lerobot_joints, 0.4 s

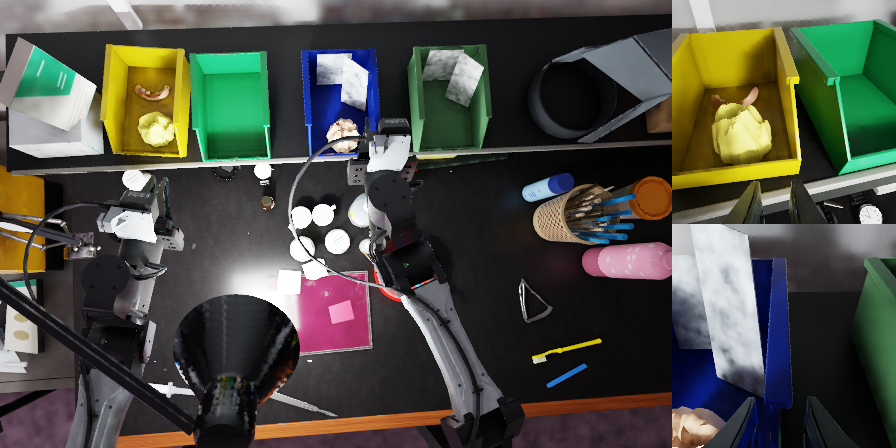R joints 20 139 128 -9 19 6, 669 -128 231, 95 0 -31, 0 -100 1, 25. L joints -8 111 86 9 2 0, 586 215 249, 95 -18 -27, -18 -98 0, 15. Camera 450 -3 1018, 8 -6 -99, -6 -100 6
{"right_j1.pos": 19.9, "right_j2.pos": 138.6, "right_j3.pos": 128.4, "right_j4.pos": -8.6, "right_j5.pos": 18.8, "right_j6.pos": 5.6, "right_grip.pos": 26, "left_j1.pos": -8.5, "left_j2.pos": 110.7, "left_j3.pos": 85.8, "left_j4.pos": 9.2, "left_j5.pos": 1.8, "left_j6.pos": 0.3, "left_grip.pos": 16}

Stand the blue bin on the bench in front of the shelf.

{"right_j1.pos": 19.8, "right_j2.pos": 138.8, "right_j3.pos": 128.5, "right_j4.pos": -8.8, "right_j5.pos": 18.0, "right_j6.pos": 5.5, "right_grip.pos": 26, "left_j1.pos": -8.5, "left_j2.pos": 110.7, "left_j3.pos": 85.8, "left_j4.pos": 9.2, "left_j5.pos": 1.8, "left_j6.pos": 0.3, "left_grip.pos": 17}
